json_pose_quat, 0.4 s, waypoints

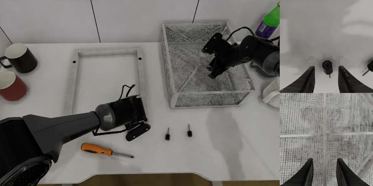R 490 -276 90, 49 14 -86, 70 -65 29, 27. L 337 71 26, 43 26 -87, -51 86 0, 29. Camera 20 4 643, 54 -1 -84, -3 -100 0
{"right": {"position": [0.490, -0.276, 0.090], "rotation": [0.043, 0.870, 0.416, 0.260], "gripper": 0.027}, "left": {"position": [0.337, 0.071, 0.026], "rotation": [0.247, -0.254, 0.932, 0.070], "gripper": 0.029}}

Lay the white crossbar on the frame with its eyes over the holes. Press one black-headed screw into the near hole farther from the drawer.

{"right": {"position": [0.497, -0.273, 0.081], "rotation": [0.045, 0.866, 0.423, 0.263], "gripper": 0.016}, "left": {"position": [0.340, 0.076, 0.016], "rotation": [0.248, -0.261, 0.930, 0.072], "gripper": 0.022}}
